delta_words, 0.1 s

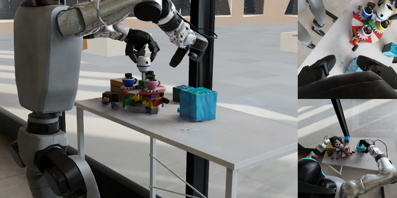R 85 174 1268, -46 77 44, 36 -29 89, 39, tips -27 54 126, -27 100 119, -53 38 50. L -16 197 1457, 18 69 -70, 97 -1 24, 47, tips 23 55 123, 27 109 126, 50 39 48. Camera 372, 0 22 97, 100 -1 0

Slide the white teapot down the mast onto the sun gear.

R right 0 tipaway 0 open 6t500500500i500499500m500500500 L left 1 down 5 away 1 tipaway 0 close 47t500500500
